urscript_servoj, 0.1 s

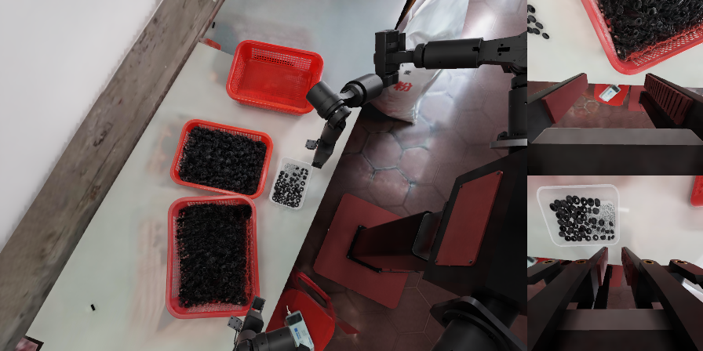R joints -34 81 67 -88 47 121 58, 396 -85 144, 0 0 -100, 10 -99 0, 22. L joints 49 71 -96 -112 -47 141 -50, 389 464 184, 4 -1 -100, 4 -100 2, 86. Camera 424 292 1245, 10 -22 -97, -91 -42 0
servoj([-0.5871, 1.4122, 1.1625, -1.5417, 0.8147, 2.1121, 1.0124]) # right
rq_move(189) # right
servoj([0.8632, 1.2399, -1.6766, -1.9623, -0.8204, 2.4641, -0.8802]) # left
rq_move(0) # left

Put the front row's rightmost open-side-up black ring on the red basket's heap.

servoj([-0.5747, 1.4387, 1.1473, -1.5090, 0.7967, 2.0960, 1.0102]) # right
rq_move(184) # right
servoj([0.8710, 1.2399, -1.6799, -1.9675, -0.8200, 2.4636, -0.8784]) # left
